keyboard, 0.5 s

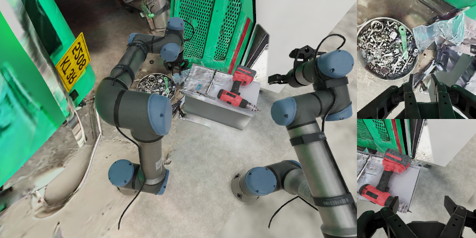R 443 666 514, 3 88 47, 100 0 -7, 88. L -9 866 738, 0 100 -4, 100 0 9, 36. Camera 1068, 0 89 45, 100 0 0

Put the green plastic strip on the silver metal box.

L> a56 f110 w52 i2 q4 x1
